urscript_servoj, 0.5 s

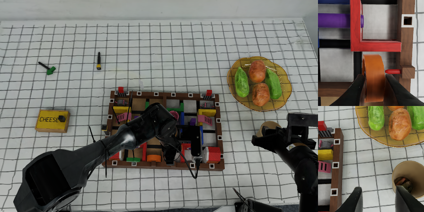R joints -17 42 -43 10 54 -14, 206 -324 240, 67 -8 -74, -11 -99 1, 28. L joints -55 110 -89 -11 62 43, 205 -72 115, -3 -23 -97, -100 7 1, 16. Camera 0 -2 866, 42 -3 -91, -4 -100 2
servoj([-0.3025, 0.7251, -0.7459, 0.1817, 0.9497, -0.2509]) # right
rq_move(185) # right
servoj([-0.9555, 1.9212, -1.5482, -0.1923, 1.0823, 0.7464]) # left
rq_move(215) # left

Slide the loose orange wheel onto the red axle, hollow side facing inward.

rq_move(184) # right
servoj([-0.9541, 1.9358, -1.4694, -0.2058, 0.9891, 0.7699]) # left
rq_move(255) # left
